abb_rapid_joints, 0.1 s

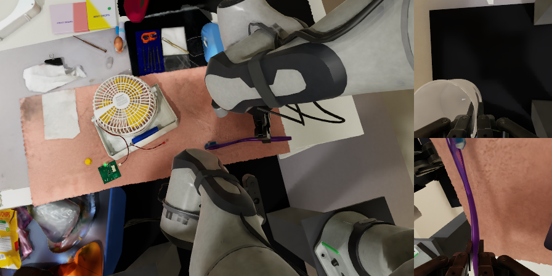R joints 8 17 12 -137 0 118 -50, 299 -173 52, -56 -14 -82, 80 -37 -48, 10. L joints -97 42 36 -150 49 194 -27, 201 -23 -94, 22 0 -98, -98 2 -22, 7. Camera 209 6 756, 18 -5 -98, -27 -96 0
T_ROB_R: MoveAbsJ [8.4,16.6,11.9,-136.8,-0.3,117.6,-49.6], vmax, fine, tool0;
T_ROB_R: g_MoveTo 10.2;
T_ROB_L: MoveAbsJ [-97.0,41.6,36.4,-149.9,49.4,194.4,-26.6], vmax, fine, tool0;
T_ROB_L: g_MoveTo 6.5;

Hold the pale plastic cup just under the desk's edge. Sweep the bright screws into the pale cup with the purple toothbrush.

T_ROB_R: MoveAbsJ [8.4,17.7,12.1,-135.7,-0.1,117.1,-49.4], vmax, fine, tool0;
T_ROB_R: g_MoveTo 0.1;
T_ROB_L: MoveAbsJ [-98.6,43.2,37.7,-150.0,48.7,196.1,-26.9], vmax, fine, tool0;
T_ROB_L: g_MoveTo 0.5;
